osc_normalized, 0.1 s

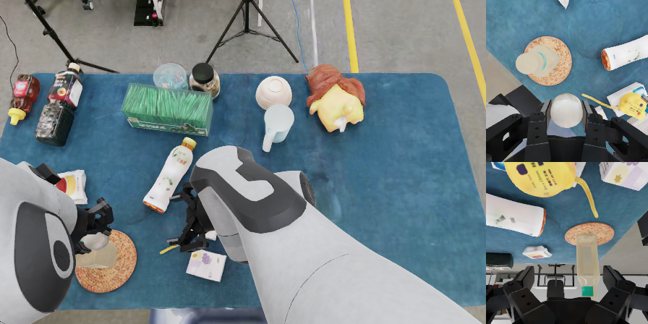R 346 123 160, -8 79 -60, -99 -11 -1, 85. L 282 239 264, -1 1 -100, 76 -65 -2, 36. Camera 223 -39 846, 37 2 -93, 8 -100 1

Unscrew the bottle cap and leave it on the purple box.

[0.038, -0.081, 0.013, -0.023, 0.002, -0.008, -1.00, 0.018, -0.085, -0.003, -0.002, 0.001, -0.070, 0.99]
